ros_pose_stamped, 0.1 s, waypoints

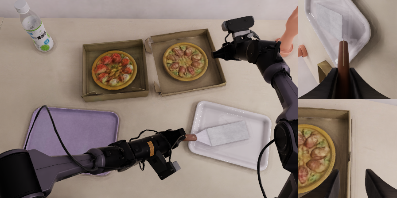R 533 -236 143, 58 14 -80, 27 -96 3, 31. L 235 -77 97, 42 -69 -59, -17 58 -80, 15. Camera 10 -7 874, 41 3 -91, 5 -100 -1
right_pose: {position: {x: 0.5334, y: -0.2358, z: 0.1433}, orientation: {x: -0.940, y: -0.133, z: -0.314, w: 0.028}}
right_gripper: {position: 0.0312}
left_pose: {position: {x: 0.2352, y: -0.0769, z: 0.0968}, orientation: {x: -0.175, y: 0.874, z: -0.426, w: 0.157}}
left_gripper: {position: 0.0155}

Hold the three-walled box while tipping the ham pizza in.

right_pose: {position: {x: 0.5326, y: -0.2352, z: 0.1433}, orientation: {x: -0.939, y: -0.134, z: -0.315, w: 0.030}}
right_gripper: {position: 0.0322}
left_pose: {position: {x: 0.2335, y: -0.0783, z: 0.0748}, orientation: {x: -0.173, y: 0.863, z: -0.446, w: 0.161}}
left_gripper: {position: 0.0000}
